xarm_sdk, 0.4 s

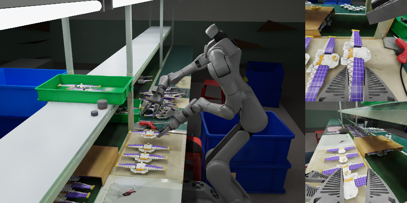R 427 -174 193, 25 83 -50, 96 -29 0, 72. L 339 -133 68, 71 -5 -70, -3 -100 4, 47. Camera 104 1778 1013, 14 -93 -34, -99 -15 0
right.set_servo_cartesian([426.6, -174.4, 192.8, 179.7, -60.0, 73.4])
right.set_gripper_position(509)
left.set_servo_cartesian([338.7, -132.8, 67.6, 177.0, -45.7, 0.1])
left.set_gripper_position(333)

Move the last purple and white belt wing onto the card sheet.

right.set_servo_cartesian([425.8, -174.0, 192.2, 179.9, -60.0, 73.2])
right.set_gripper_position(515)
left.set_servo_cartesian([338.0, -136.8, 67.6, 177.5, -45.5, 1.9])
left.set_gripper_position(24)
